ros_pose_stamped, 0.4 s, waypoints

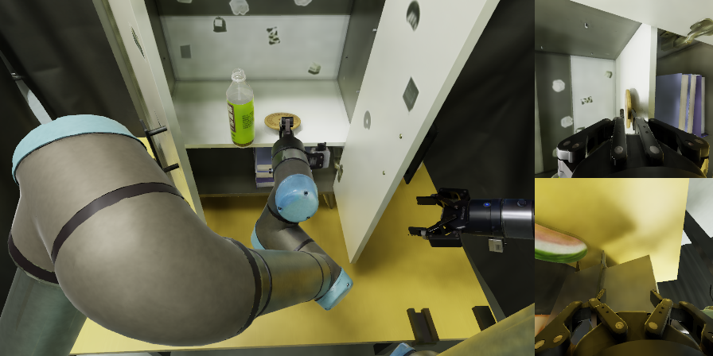R 469 -344 301, 40 72 -57, -87 49 0, 88. L 694 -54 366, 95 0 -31, -31 0 -95, 16. Camera 85 9 932, 62 -2 -78, -3 -100 1
right_pose: {position: {x: 0.4687, y: -0.3437, z: 0.3014}, orientation: {x: -0.447, y: 0.764, z: 0.234, w: 0.401}}
right_gripper: {position: 0.0876}
left_pose: {position: {x: 0.6945, y: -0.0535, z: 0.3665}, orientation: {x: -0.574, y: 0.571, z: -0.415, w: 0.415}}
left_gripper: {position: 0.0158}

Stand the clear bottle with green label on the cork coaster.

right_pose: {position: {x: 0.4686, y: -0.3437, z: 0.3013}, orientation: {x: -0.447, y: 0.764, z: 0.234, w: 0.401}}
left_pose: {position: {x: 0.6391, y: -0.0517, z: 0.3749}, orientation: {x: -0.565, y: 0.579, z: -0.408, w: 0.423}}
